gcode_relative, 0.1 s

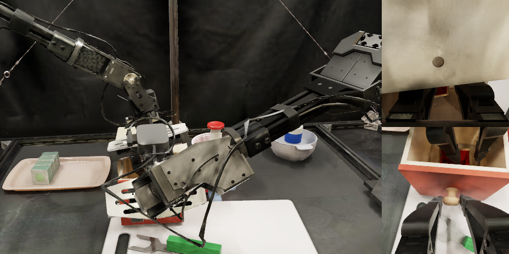R -7 74 56, 76 9 -65, 11 -99 0, 23. L 68 53 53, -3 -23 -97, 2 -97 23, 21. Camera -585 74 441, 92 -11 -37, -12 -99 0

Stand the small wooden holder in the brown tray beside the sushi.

T1 G91 G1 X0.0 Y0.0 Z0.0 A0.0 B0.0 C0.0 S9.0
T2 G91 G1 X0.0 Y0.0 Z0.0 A0.0 B0.0 C0.0 S19.5
